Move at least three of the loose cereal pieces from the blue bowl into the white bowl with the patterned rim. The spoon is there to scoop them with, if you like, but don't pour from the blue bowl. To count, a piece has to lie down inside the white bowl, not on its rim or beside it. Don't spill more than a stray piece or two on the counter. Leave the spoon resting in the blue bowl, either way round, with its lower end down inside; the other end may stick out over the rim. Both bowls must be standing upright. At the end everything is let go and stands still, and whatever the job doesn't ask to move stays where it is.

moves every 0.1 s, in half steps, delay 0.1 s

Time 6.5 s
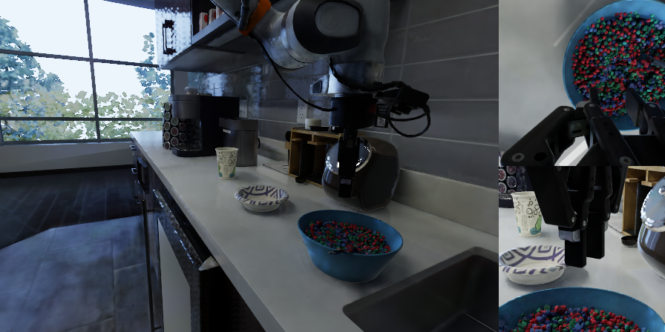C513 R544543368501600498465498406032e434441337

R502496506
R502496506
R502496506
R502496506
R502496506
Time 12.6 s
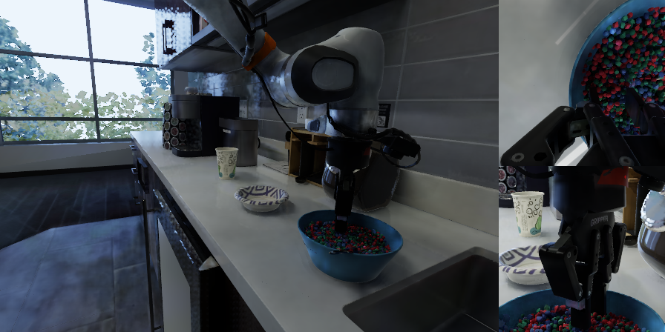C513 R545561371500600500468500405032e441446340

hold
R502502498500500500468
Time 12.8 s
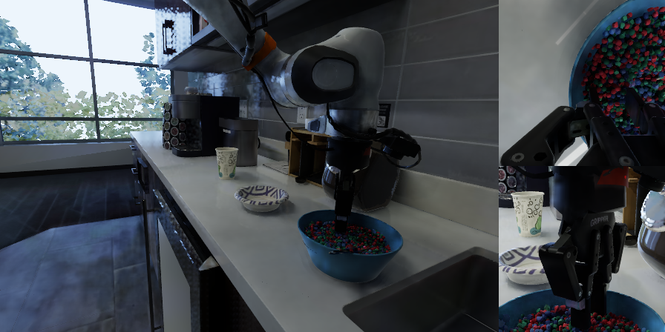C513 R545561371500600500467500405032e441446340

R502502498500500500468
R502502500500498502470
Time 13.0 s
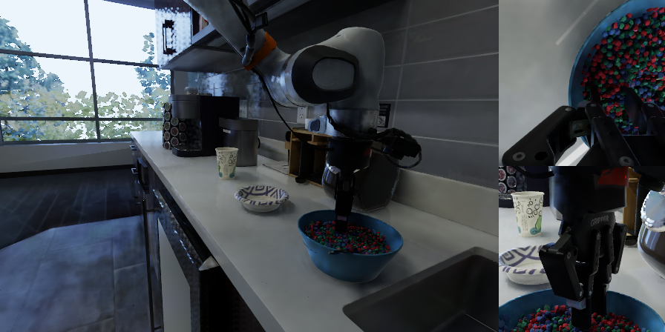C513 R545561370500600500467500406019e441446340

R500504502500498502481
R498502504500498502491
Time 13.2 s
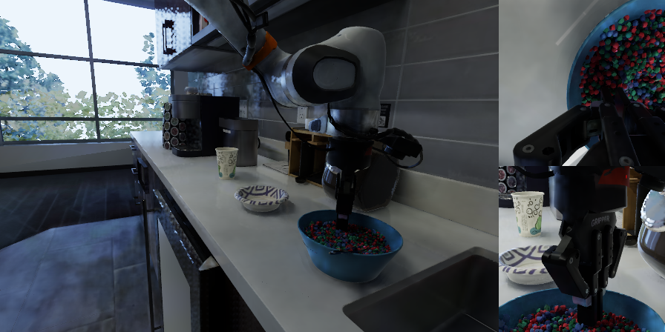C513 R545561370500600500467500406008e441446339

R498502504500498502492
R500502504500498500492
